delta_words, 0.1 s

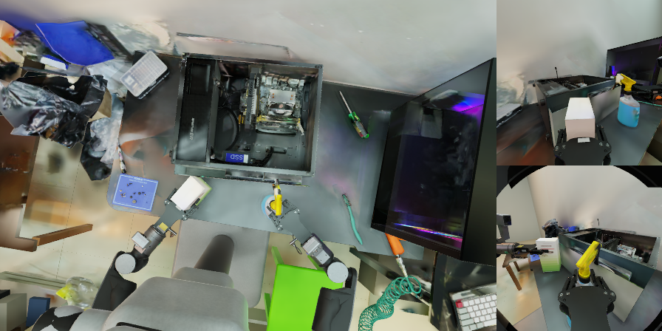R 81 874 -67, -68 9 73, 73 1 68, 33. L -187 898 -39, 64 8 76, 77 0 -64, 55. Camera 1028, 0 100 6, 100 0 0

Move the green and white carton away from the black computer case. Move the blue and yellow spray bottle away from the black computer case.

R up 16 near 3 tipaway 0 close 7 L right 2 up 15 near 5 cw 1 close 7
